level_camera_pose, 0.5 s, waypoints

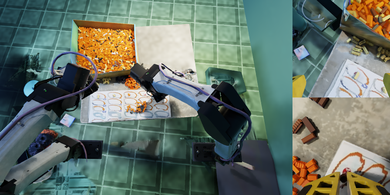R 61 695 212, 25 96 16, 48 2 -88, 7. L -286 595 193, -28 86 43, 84 0 54, 94. Camera 725, -1 97 25, 100 1 0
R515674303525596516548502412007 L429649298472586543584500554094

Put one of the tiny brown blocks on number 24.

R515677302525596514548500412002 L429649298473586543584500554094
